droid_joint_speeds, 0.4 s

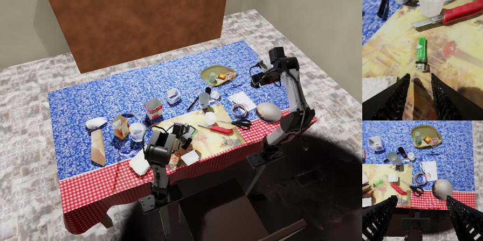R joints -14 76 100 -85 -7 -12, 271 -355 324, 48 1 -88, 0 -100 -1, 94. L joints -38 95 33 14 10 20, 269 55 24, 39 -55 -74, -87 -49 -9, 43. Camera -420 383 1233, 55 -23 -80, -39 -92 0

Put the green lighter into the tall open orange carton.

[0.00, 0.00, 0.00, 0.00, 0.00, 0.00, 0.00, -0.02, 0.25, -0.03, 0.29, -0.04, -0.01, 0.54]
